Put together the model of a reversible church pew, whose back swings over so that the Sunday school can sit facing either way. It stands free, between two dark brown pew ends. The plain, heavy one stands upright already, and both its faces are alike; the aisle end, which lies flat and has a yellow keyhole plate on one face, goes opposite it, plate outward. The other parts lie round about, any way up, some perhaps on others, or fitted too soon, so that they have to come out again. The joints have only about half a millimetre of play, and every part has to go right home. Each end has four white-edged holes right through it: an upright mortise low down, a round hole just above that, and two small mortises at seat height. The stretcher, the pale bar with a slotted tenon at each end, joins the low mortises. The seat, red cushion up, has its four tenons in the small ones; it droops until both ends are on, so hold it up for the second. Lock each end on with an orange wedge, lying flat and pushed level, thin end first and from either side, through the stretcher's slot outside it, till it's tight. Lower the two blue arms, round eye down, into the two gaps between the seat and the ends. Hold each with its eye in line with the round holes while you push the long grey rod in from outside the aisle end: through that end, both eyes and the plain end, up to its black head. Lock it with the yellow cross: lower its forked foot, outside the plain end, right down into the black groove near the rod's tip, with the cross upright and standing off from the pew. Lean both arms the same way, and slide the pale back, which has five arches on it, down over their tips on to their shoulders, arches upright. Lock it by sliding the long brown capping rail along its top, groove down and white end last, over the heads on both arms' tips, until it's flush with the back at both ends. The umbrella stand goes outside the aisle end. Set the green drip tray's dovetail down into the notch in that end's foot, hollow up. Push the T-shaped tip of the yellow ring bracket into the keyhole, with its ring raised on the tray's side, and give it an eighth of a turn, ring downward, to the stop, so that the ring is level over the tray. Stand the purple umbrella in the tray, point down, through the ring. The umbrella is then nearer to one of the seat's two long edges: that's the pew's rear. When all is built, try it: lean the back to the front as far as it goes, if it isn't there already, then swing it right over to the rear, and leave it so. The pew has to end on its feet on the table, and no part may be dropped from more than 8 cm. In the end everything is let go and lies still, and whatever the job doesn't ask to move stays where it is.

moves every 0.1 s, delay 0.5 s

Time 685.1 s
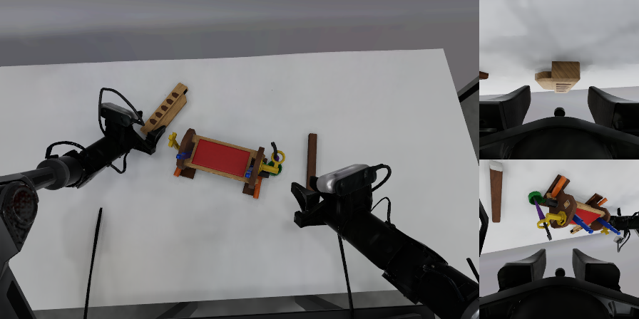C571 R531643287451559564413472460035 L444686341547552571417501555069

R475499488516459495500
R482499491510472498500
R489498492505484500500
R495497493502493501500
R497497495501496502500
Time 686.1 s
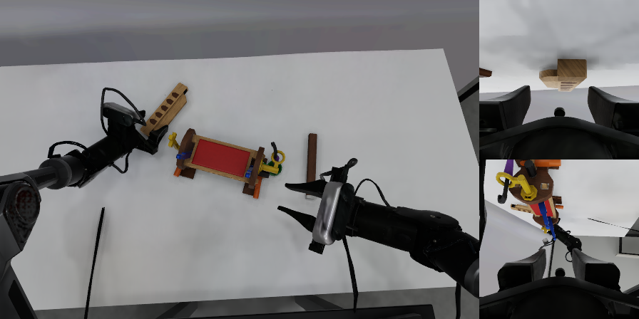C571 R521639280418546535467512406035 L446686341549551571417502556069

hold
hold
hold
L503505505
L506509509
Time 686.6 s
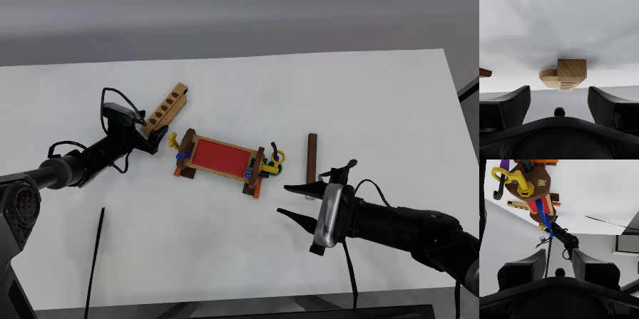C571 R521639278416544533469512406035 L446686341549551571417502556069

L507510510
L506510509
L501507506
L499506505
L499506506
L500507507
L501508507
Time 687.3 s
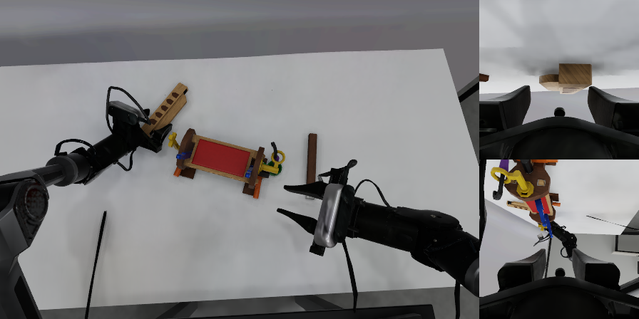C571 R521639278416544533469512406035 L449689343550550570418501558069

L501508507
L499506505
L497504503
L496502502
L496502502
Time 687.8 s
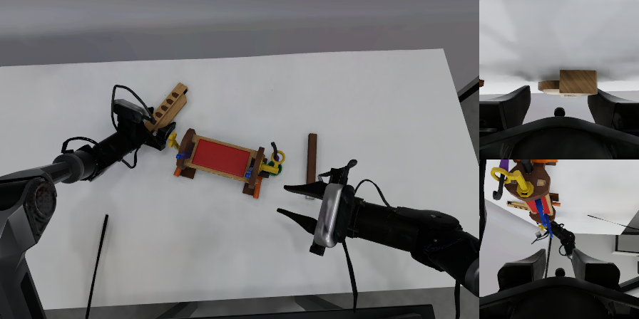C571 R521639278416544533469512406035 L450690345551550570419501558069

L496502502
L498501501499499500468
L499500500499500500468
L499500500500500500482
L500501499500500500488
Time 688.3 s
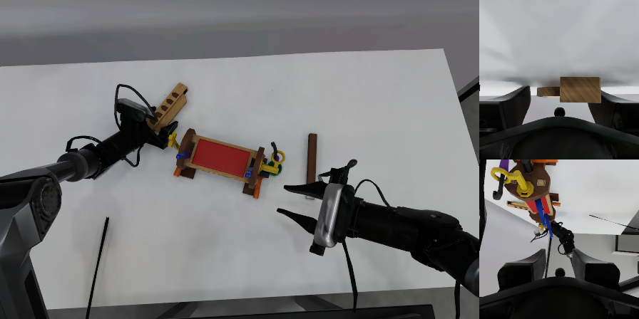C571 R521639278416544533469512406035 L450692346550551570418501557069

L500501499500501501488
L500500499500501501488
hold
hold
hold
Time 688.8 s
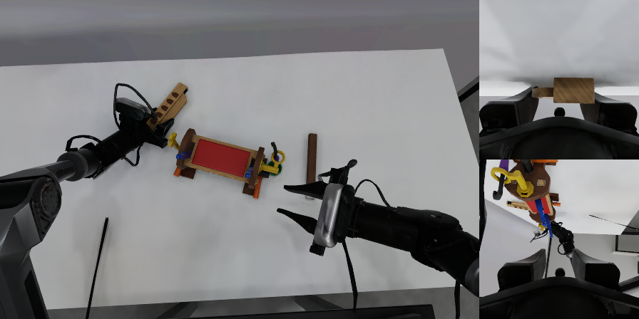C571 R521639278416544533469512406035 L450692347549551570417502556050

hold
R485507506500500500508 L499487498
R471514512500500500508 L499473497501501502490
R475512511501500500505 L497455484505504506490
R488507508 L495440473509506510490
R498502504 L495434462511509513490
R500501503 L495435456513510515490
R500500502 L496438452514510516490
L498441449515511517490
L501443447517512518490
L503444446519513519490
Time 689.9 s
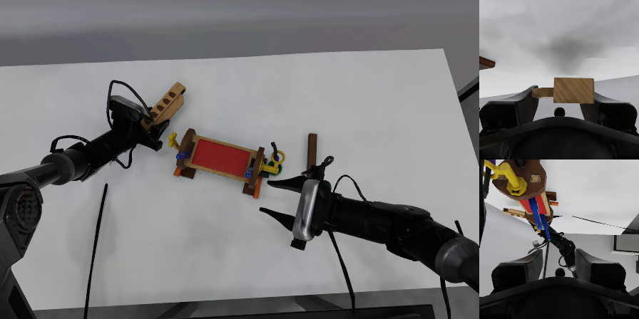C571 R514642281416544531471511405043 L449676339548553569422491561050

L507446445522514521490
L510448444524515523490
L515453446526518525490
L521458448527520526490
L527466454527522525490
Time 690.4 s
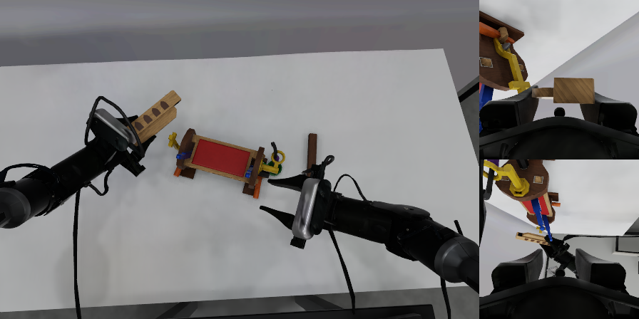C571 R514643281416544532469512405043 L450651318547552572439460569050

L530473458526523525490
L534481465525524524490
L537487470524526524490
L542495476523528523490
L545501481521529523490
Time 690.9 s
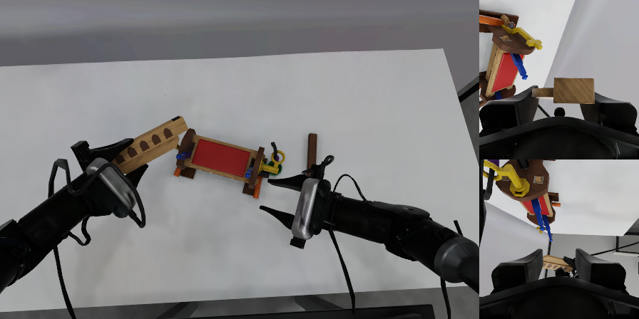C571 R514643281416544533469512406043 L457632297549543576479422559050

L550509488520531522490
L553515496519532521490
L557522502519532520490
L560527504519533519490
L556526502517530516490
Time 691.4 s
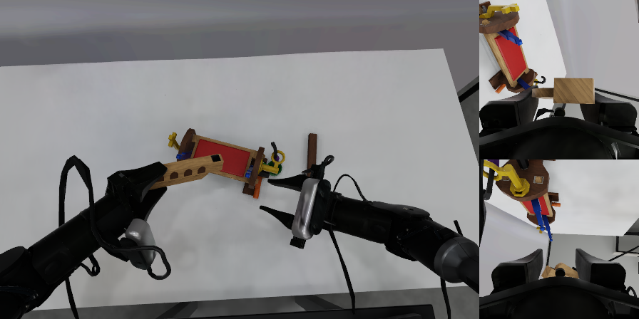C571 R514643281416544533469512406043 L474627285563540567527408529050

L551524499516527513490
L532514498511517507490
L517506499506509503490
L506500500502503500490
L504498501
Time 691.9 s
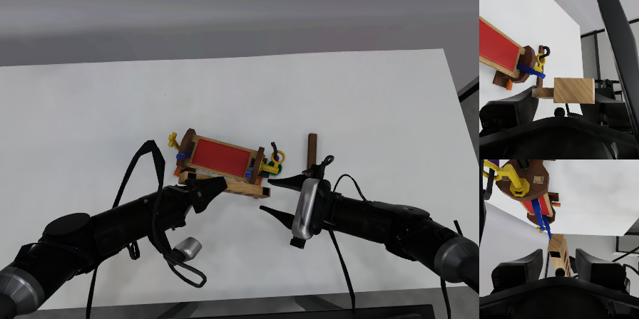C571 R514643281416544533469512406043 L497637285576548544558419487050

L503498500
L503497500
L503497500
L503498500
L502499499
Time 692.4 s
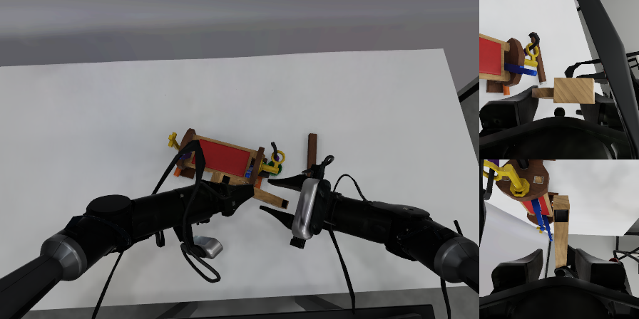C571 R514643281416544533469512406043 L504642284578550536561426472050

L501499499
L501498499
hold
hold
hold
R494503502
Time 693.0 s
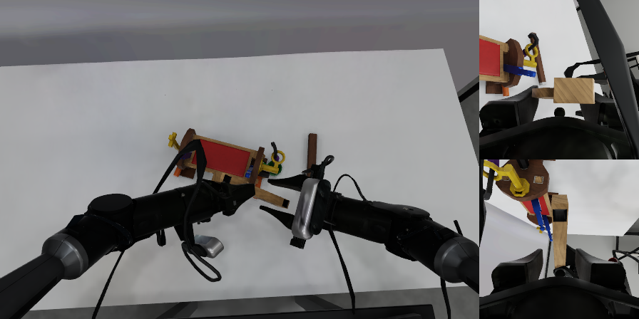C571 R514643281416544533469512406043 L505642284579550536560426471050

R489506504500501499500
R487508505
R490510505
R492510504
R493510504
R493510504
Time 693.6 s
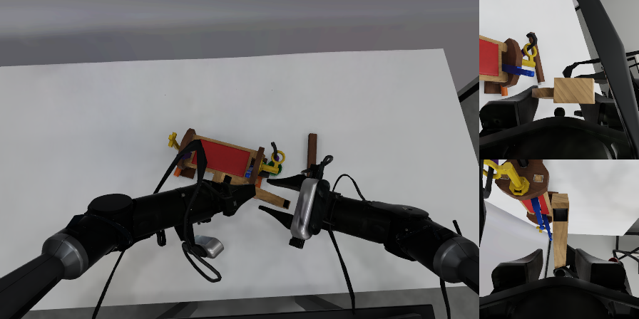C571 R513642281416544533470512406043 L505641284579550536560425471050

R493510504
R494509504
R496508502
R499506501
R500506501
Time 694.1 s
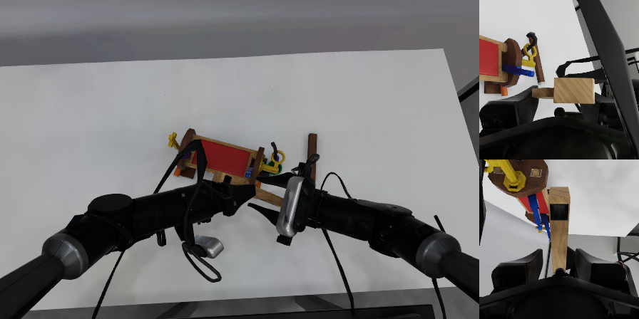C571 R508644283417544533469513406043 L505641284579550536560425471050

R500506501
R500506500499501499464
R501506500499501499464
R501505500499500499478
R501504499499500499491
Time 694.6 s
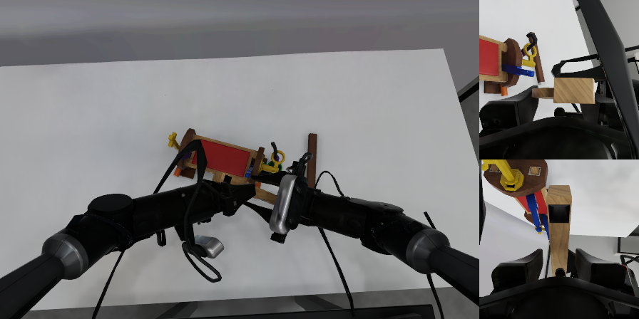C571 R506645284417544534469513406043 L505641284579550536560425471050

R501504499499500500491
R501504499499500500491
R501503499
R501503499
R501502499
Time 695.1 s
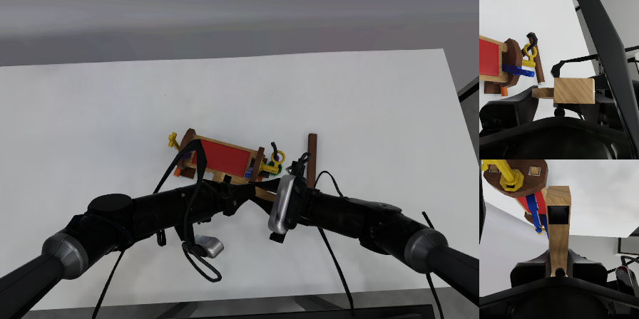C571 R506645284417544534469513406017 L505641284579550536560425471050

R501502499
R501502499
R501502499
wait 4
L501500500500500500516
L501500501500500500516
L500500501501500500511
R499494503 L499501502
R498494503 L499501502
R498494502 L499501502
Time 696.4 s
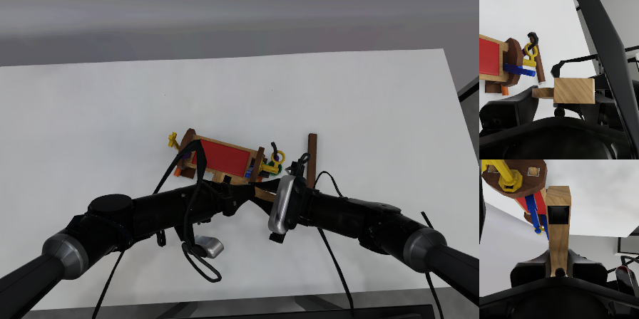C571 R506646284417544534469512406017 L505642284579550536560425471052

R498495502 L499501501
R498495502 L499501501
R498495502 L499501501
R499496501
R499496501
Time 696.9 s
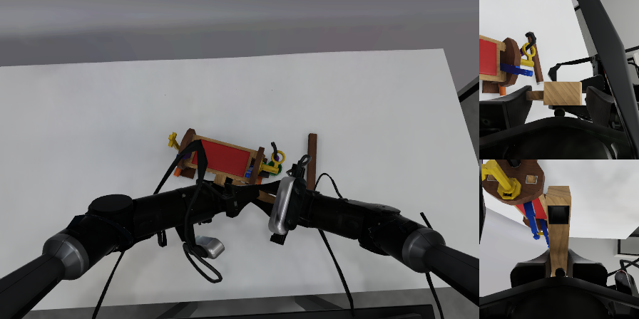C571 R506648283417545533468511406017 L506641284579549536559425471065

R499497500
R499497500
R499498499
R499498499
R500498499
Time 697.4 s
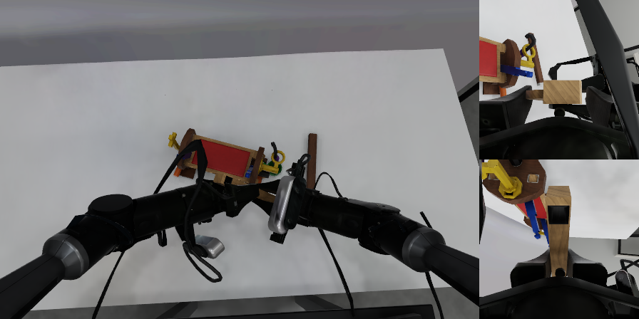C571 R506647284417545533468512406017 L506641284579549536559425471065

R499498499
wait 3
L486493495
L473485489
L461477488496488498500
L457472488493477494500
L454475493490467490500
L449479500489461488500
R496486503509502493490 L446484504487459486500
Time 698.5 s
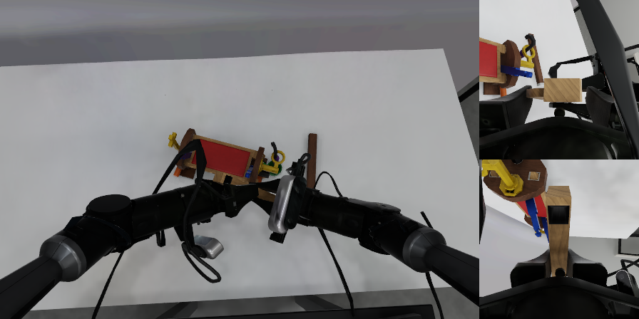C571 R506647284417545534468512406017 L502638284579549537560426470065

R491472505517505487490 L445487506486459484500
R480471512520508478490 L445490506485460481500
R474477519518511473490 L445492505485461480500
R471494524508512470490 L447495504485462478500
R472506523500513468490 L448496504484462477500
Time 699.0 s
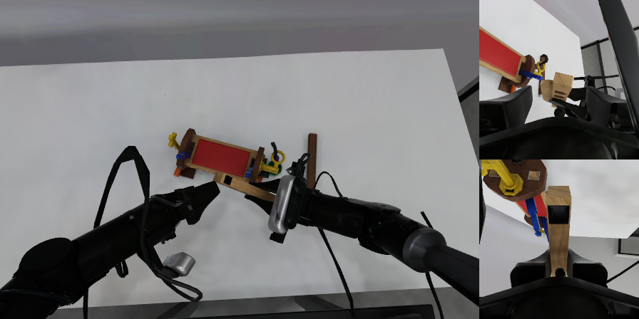C571 R506646284418545534469514406017 L484626281563544564556417501065

R476522523491513470490 L449498503484463476500
R481536520484512470490 L450499503485464476500
R490544516481510475490 L452498503486464475500
R497546514481508479490 L454496503487464474500
R503534507486505487490 L456495503487465473500
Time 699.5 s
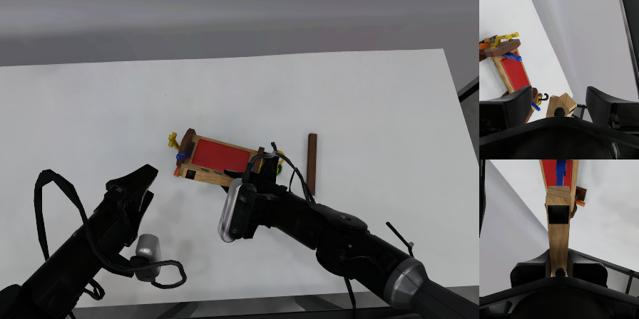C571 R492635290440558555471548417017 L462620284535543583520410538065

R505521502492503493490 L458496502487465473500
R505510500496502497490 L460498500487466473500
R504505501498501498490 L462499498488465473500
R503505501 L463502497488465473500
R503505501 L465504497487466473500
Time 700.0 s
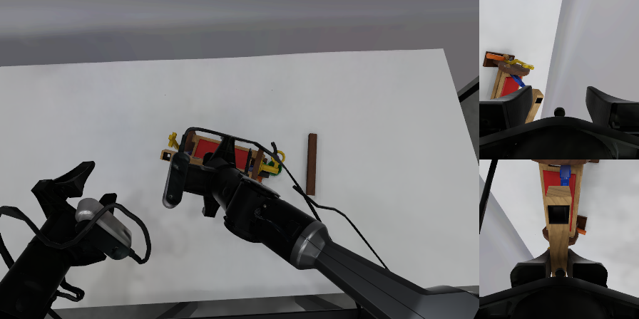C571 R485649297469582547475541412017 L442620284507553585466421552065

R503505501 L467507495487466473500
R502503501 L470508494487467473500
R501502500 L472511491487466472500
L474512488487466472500
L480515482487468472500
